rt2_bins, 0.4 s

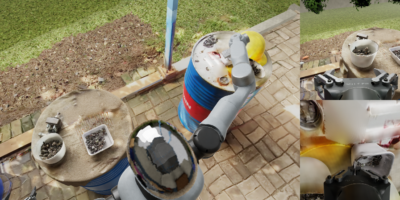R 376 -937 41, 11 -45 -89, 96 -17 21, 5. L 297 481 193, 77 -26 -59, -33 -94 -1, 102. Camera -81 80 1117, 42 -28 -87, -55 -83 0

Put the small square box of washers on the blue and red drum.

0 129 127 129 128 127 128 185 128 128 128 128 128 128 0
